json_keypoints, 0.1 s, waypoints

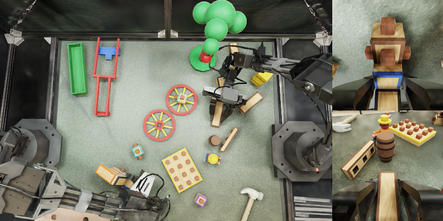R 108 -181 17, -84 19 -50, 22 98 0, 31. L -108 137 36, 24 44 -86, -88 48 0, 31. Camera 14 -3 861, 15 1 -99, 1 -100 0
{"right": {"points": [209.8, -204.3, 77.3, 102.8, -206.0, 17.3, 114.0, -156.5, 17.4]}, "left": {"points": [-137.2, 84.5, 139.7, -130.2, 149.8, 36.1, -85.6, 125.1, 36.1]}}

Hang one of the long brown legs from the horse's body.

{"right": {"points": [208.9, -207.2, 94.9, 105.4, -193.3, 34.9, 110.0, -173.8, 34.9]}, "left": {"points": [-135.3, 83.6, 157.2, -115.3, 141.6, 53.6, -97.7, 132.0, 53.5]}}
